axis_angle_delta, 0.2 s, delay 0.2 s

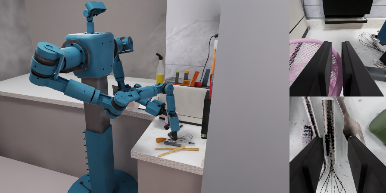R 527 -10 21, 15 0 -99, -40 92 -6, 25. L 469 120 96, 95 -10 -29, -10 -99 1, 9. Camera 746 -1150 695, -32 88 -34, 94 34 0

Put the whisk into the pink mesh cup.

right position: 0.0 0.0 -0.2; rotation: 0.45 -0.03 0.89 0.2; gripper: 1.4
left position: 0.0 0.0 0.0; gripper: 0.6
